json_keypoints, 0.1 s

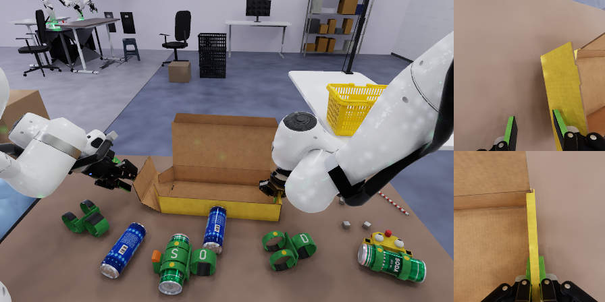R 491 -152 36, 34 -2 -94, -6 -100 1, 10. L 516 310 55, 30 -56 -77, -6 -82 58, 55. Camera -113 2 595, 84 1 -54, 2 -100 1
{"right": {"points": [449.6, -149.4, 148.5, 491.4, -137.6, 35.7, 489.7, -167.2, 35.8]}, "left": {"points": [479.4, 378.0, 147.1, 513.5, 279.9, 76.4, 517.7, 340.7, 33.4]}}

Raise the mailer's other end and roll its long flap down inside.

{"right": {"points": [449.4, -149.6, 144.8, 490.2, -142.5, 31.8, 489.0, -162.4, 31.9]}, "left": {"points": [476.8, 346.9, 158.4, 511.6, 247.9, 88.4, 515.9, 311.7, 43.8]}}
